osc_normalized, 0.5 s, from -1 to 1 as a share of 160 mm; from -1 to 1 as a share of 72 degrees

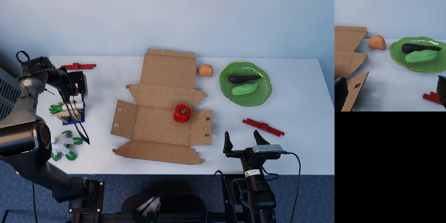R 180 -288 166, 97 4 -25, 4 -100 0, 100. L 378 363 123, 15 -3 -99, 97 20 14, 21. Camera -2 -2 863, 36 -2 -93, -1 -100 2

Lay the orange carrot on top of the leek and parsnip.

[0.000, 0.000, 0.000, 0.000, 0.000, 0.000, -1.00, -0.219, 0.166, -0.141, -0.010, 0.072, -0.016, 1.00]
